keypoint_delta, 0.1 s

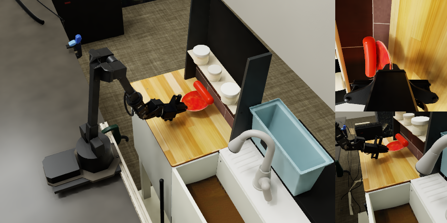R 49 989 975, 79 39 48, -31 92 -23, 5. Camera 1030, 0 72 69, 100 0 0

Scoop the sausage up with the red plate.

R498498499500501499503492501
